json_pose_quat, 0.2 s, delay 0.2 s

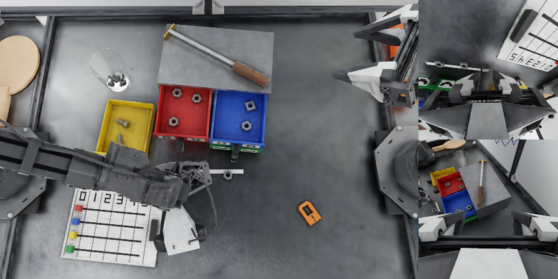R 141 -220 265, 40 68 -62, 87 -50 1, 76. L -15 86 28, 26 10 -96, -24 97 3, 32. Camera -127 -1 688, 29 1 -96, 0 -100 -1
{"right": {"position": [0.141, -0.220, 0.265], "rotation": [0.216, -0.777, -0.452, -0.381], "gripper": 0.076}, "left": {"position": [-0.015, 0.086, 0.028], "rotation": [0.136, -0.115, 0.983, 0.034], "gripper": 0.032}}

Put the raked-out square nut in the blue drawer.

{"left": {"position": [-0.019, 0.083, 0.019], "rotation": [0.134, -0.111, 0.985, 0.020], "gripper": 0.033}}
